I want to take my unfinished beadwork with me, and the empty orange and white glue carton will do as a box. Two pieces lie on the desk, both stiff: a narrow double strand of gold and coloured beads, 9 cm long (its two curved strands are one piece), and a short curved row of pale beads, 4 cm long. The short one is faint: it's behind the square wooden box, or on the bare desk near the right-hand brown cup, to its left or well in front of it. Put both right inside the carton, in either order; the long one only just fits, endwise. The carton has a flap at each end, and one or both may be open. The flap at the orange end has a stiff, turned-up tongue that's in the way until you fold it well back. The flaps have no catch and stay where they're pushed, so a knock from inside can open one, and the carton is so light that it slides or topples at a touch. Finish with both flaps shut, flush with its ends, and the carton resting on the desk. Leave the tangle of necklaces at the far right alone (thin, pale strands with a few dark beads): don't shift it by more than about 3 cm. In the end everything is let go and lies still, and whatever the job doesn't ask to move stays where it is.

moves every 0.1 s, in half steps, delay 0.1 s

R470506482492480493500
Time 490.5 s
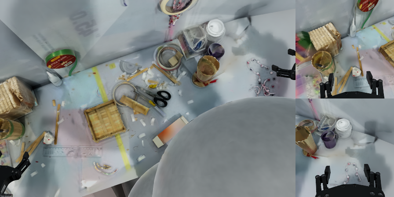C577 R604683325444558559573500569071e621652210 L405682251502558581600502496071e468655154

R442512465483460488500
R414516448476438482500e603422547
R400520437472428481500e615406576
R395524427475422480500
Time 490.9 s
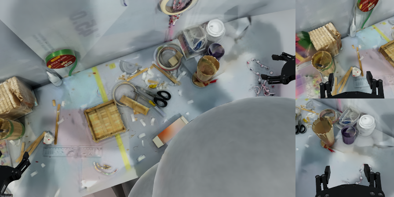C577 R588686315434570527543506590071e632644219 L405682251502558581600502496071e468655154

R392522429481424481500
R393520433488428484500e563426628
R394518436492430485500e552414648
R402526432499434483500
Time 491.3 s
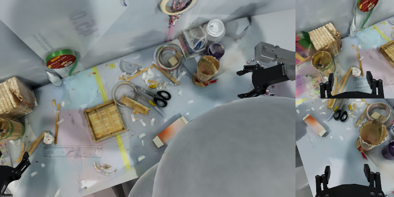C577 R566690301439578486496514599071e645627243 L405682251502558581600502496071e468655154

R405528437505436483500
R406530439512446483500e448282741
R420532448519452479500
R418550428523454472500e341338727
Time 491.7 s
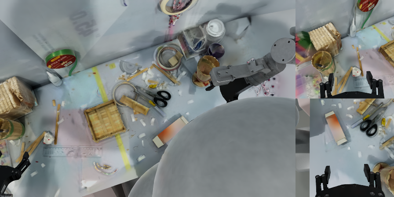C577 R548694294452584475466509594071e640606277 L405682251502558581600502496071e468655154

R404566405525452468500e310426707
R403570388523454467500e350582652
R441548406513468485500
R472524447505488497500e486582519
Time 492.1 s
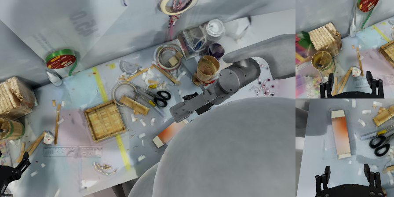C577 R532704282474595483444499583071e619596304 L405682251502558581600502496071e468655154

R492510466
R500504492
hold
hold
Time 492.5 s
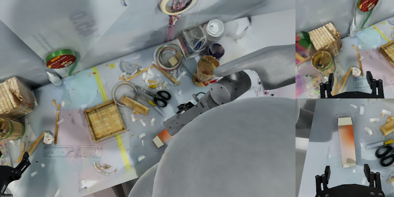C577 R531705278474595482443500582071e617604306 L405682251502558581600502496071e468655154

hold
R504500501e503498497
R515502507498504499500e511490493
R530506511496508499500e519478487
R542506519494512498500e527468479
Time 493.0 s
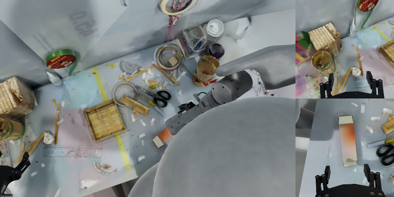C577 R534706278474595480444502583071e619602304 L405682251502558581600502496071e468655154

R549506526494516498500e534462473
R550502526494520500500e539462464
R547498523492522504500e545462457
R540494521493526510500e547468450
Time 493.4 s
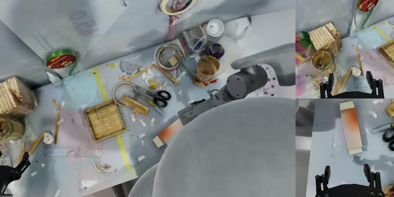C577 R544707281471593477454507589071e626596298 L405682251502558581600502496071e468655154

R529490515491528514500e548474446
R517486512490528518500e546484445
R503484509490526520500e541494448
R493482508491526522500e536502453
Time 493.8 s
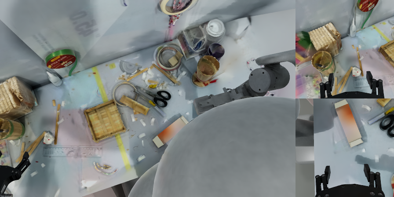C577 R548705281457587476470511595071e634592289 L405682251502558581600502496071e468655154

R486482504491522522500e530506459
R484482503494518519500e525510466
R484486503495514515500e518510474
R487490502497508510500e511508485
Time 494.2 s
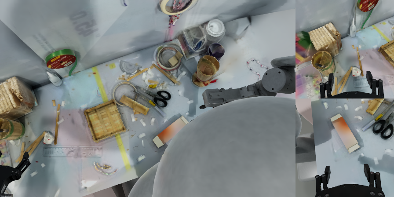C577 R546702280443579477480514597071e639593282 L405682251502558581600502496071e468655154

R494496505e504504493
hold
hold
hold
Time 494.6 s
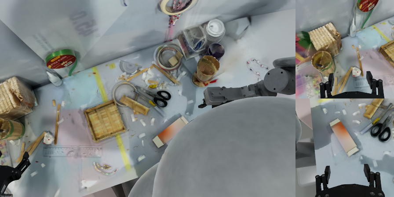C577 R545701281441578478481513597071e641594281 L405682251502558581600502496071e468655154

hold
Re501500498
R501500504500504500500e504502495
R503502509500508500500e508506488
R502502513501510498500e512512483
R500504519503512499500e515518479
R496502520502512501500e516524476
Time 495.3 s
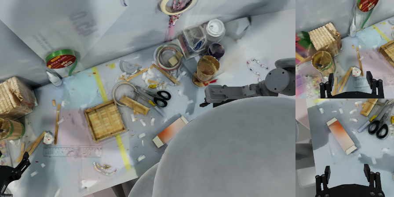C577 R546702283441579481488514598071e642596278 L405682251502558581600502496071e468655154

R493502517499512502500e517532474
R484502516499514502500e515538473
R477502514499514504500e513546477
R466500508498512506500e508552480
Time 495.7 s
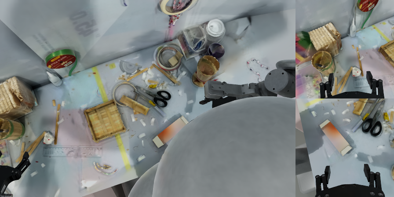C577 R544704284439578485497516599071e645604273 L405682251502558581600502496071e468655154

R456498507498508508500e504560487
R445496502498504508500e497566495
R437494493498500508500e490568505
R426488487498496508500e482568517
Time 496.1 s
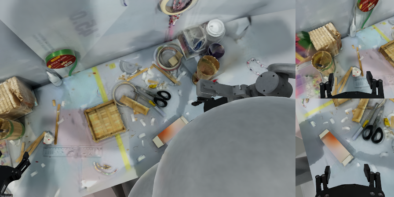C577 R535704283436575485500520598071e645615272 L405682251502558581600502496071e468655154

R422486480498490508500e473566527
R420484475500486508500e465562537
R424484470503480505500e458554548
R429484465506476502500e449546557
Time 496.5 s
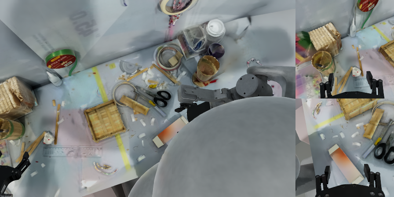C577 R521703276436573476490523597071e638627279 L405682251502558581600502496071e468655154

R436486463509472499500e442534564
R448490465510470495500e437522568
R461494469513468493500e434508571
R476502476518468491500e434494571
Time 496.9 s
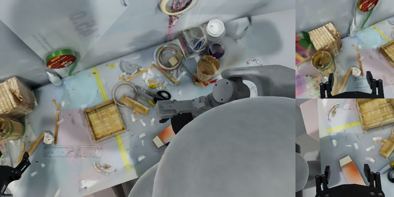C577 R512702267445577467472519594071e627632291 L405682251502558581600502496071e468655154

R491508482521468486500e432482569
R502512494524470484500e432472565
R511514505526470483500e435464559
R522518517527472481500e440458552
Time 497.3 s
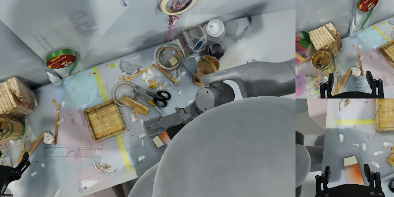C577 R513706264462587469454511588071e614628303 L405682251502558581600502496071e468655154

R526516525527476481500e444454545
R530516532526480483500e451452537
R529512536524482484500e457454531
R528510538521486486500e464458522
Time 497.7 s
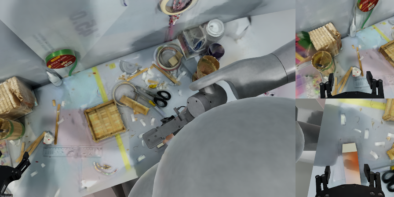C577 R520709268477595479442504581071e605620311 L405682251502558581600502496071e468655154

R523506534519490487500e469466518
R518504529514492490500e477474512
R509502518508494496500e487484507
R503500509e495492503
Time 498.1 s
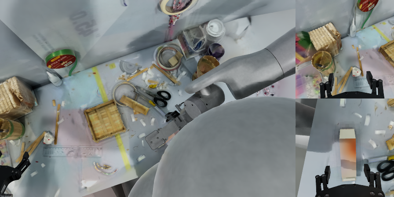C577 R524710273485598487438501578071e600615314 L405682251502558581600502496071e468655154

hold
hold
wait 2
R495516496503500499500
R489532495504500495500
